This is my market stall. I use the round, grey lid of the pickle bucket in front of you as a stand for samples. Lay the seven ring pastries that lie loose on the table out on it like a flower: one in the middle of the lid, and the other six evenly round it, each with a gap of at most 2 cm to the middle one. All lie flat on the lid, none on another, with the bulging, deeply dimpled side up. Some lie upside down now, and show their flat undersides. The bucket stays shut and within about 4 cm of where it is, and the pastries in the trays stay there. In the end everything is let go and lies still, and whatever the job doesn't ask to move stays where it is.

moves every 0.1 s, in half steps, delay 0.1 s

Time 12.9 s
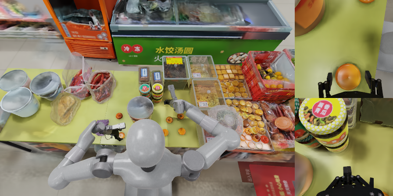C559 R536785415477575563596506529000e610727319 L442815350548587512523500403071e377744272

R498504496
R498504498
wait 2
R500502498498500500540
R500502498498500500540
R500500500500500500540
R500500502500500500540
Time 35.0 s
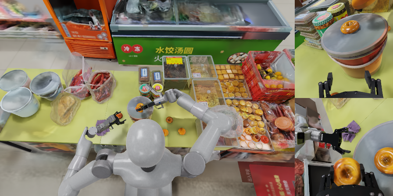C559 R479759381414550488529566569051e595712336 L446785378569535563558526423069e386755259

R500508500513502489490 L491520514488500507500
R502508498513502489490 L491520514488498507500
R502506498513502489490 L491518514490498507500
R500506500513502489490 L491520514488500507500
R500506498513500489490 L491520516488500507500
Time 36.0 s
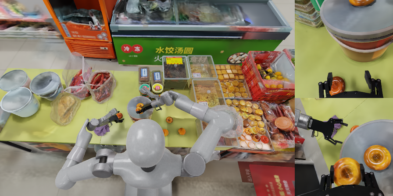C559 R480765381427568503543542580051e595707335 L440797385560559554557516420069e381752273

R498506496511500489490 L491518516488500507500
R498506496511500489490 L491518516490498507500
R498508496513500489490 L491520516488498507500
R496508496513500489490 L493520516488500507500
R496508496513500489490 L493518518489500509500
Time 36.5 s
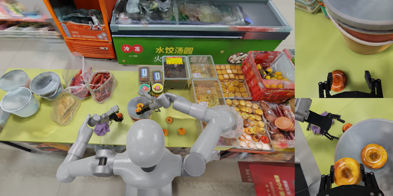C559 R480767381435575512547528583051e593705336 L437803388555569547557511419069e381752281

R496502496506500494490 L497508512494500504500
R498504496506500494490 L499508512494500504500
R500506500511502491490 L497516510492500506500
R496504496506500492490 L499510510494500504500
R496502496506500494490 L497510510494498504500
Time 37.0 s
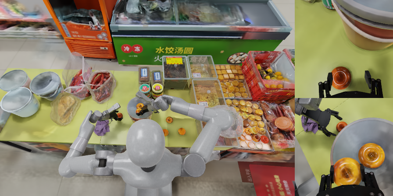C559 R479769380441578519550518585051e592703337 L436807391550576542557508418069e381753287

R500506498508500492490 L497512510492498504500
R498506496506500494490 L499512510492500504500
R498502498504500496490 L500506508
R498502498504500496490 L500504506496500502500
R498502498506500494490 L500508506494500504500
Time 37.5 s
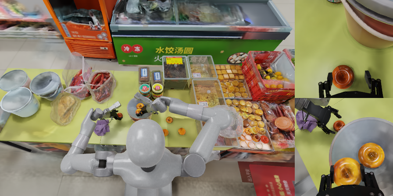C559 R479770380445580523551511585051e590702337 L434810393547580538558505418069e382754292

R498504498506500494490 L500508508
R498502498504500496490 L500508508496500502500
R500502498504500496490 L500508506
R500502498 L502504506496500502500
L502506504
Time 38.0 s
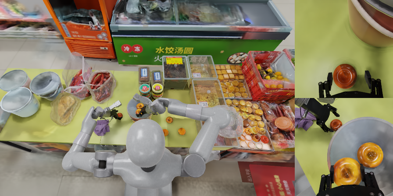C559 R479771380448581526552505585051e589701338 L433812394545582535558503419069e383754295

R498500500502500498490 L502504504498500502500
R498502500 L502504502496500502500
R498502498502500498490 L502504504
L502504504498500502500
R500500500502500498490 L502504502
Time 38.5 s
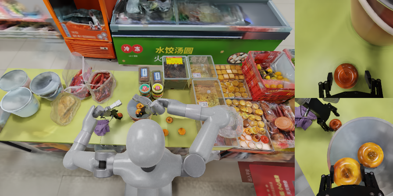C559 R479771380449582528552504585051e588701338 L433814395543584533558502419069e384754298

R500500500 L504504504498500502500
R500502500502500498490 L502504504
L502502502498502500500
R500502500502502498490 L502504502496502502500
L502504504
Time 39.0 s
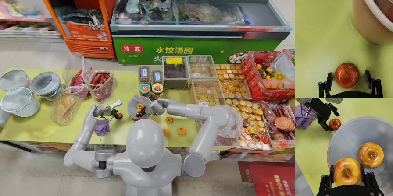C559 R479771380450582529552502585051e588700339 L432815396541586531558501419069e385754299

R500502498502500498490 L504504504498500500500
L502504502
L504502500
hold
hold
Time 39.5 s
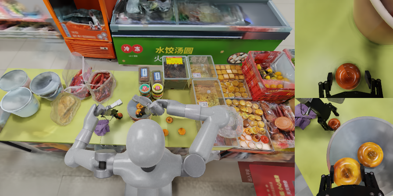C559 R479772380451582530552501585051e587700339 L432816396541586530559500419069e385754301

hold
hold
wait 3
R498510500
R498520500
R500528500
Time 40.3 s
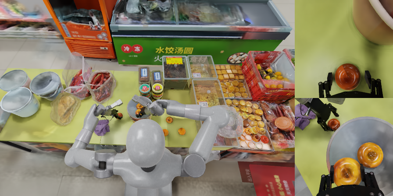C559 R479772380451582530553500585051e587701339 L433816396541586529558500419069e386755301

R500528500
R500520500
R500518498
R500518500
R500512500498500500514
